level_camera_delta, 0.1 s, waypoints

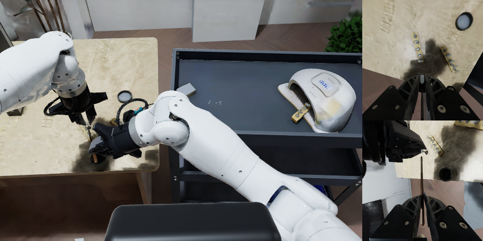R -219 686 388, -80 60 2, 60 80 -7, 4. L -262 722 496, 1 100 0, 93 0 38, 8. Camera 832, 1 82 58, 100 -1 0

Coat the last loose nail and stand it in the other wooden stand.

R520500480500499500496 L500500500500500501494
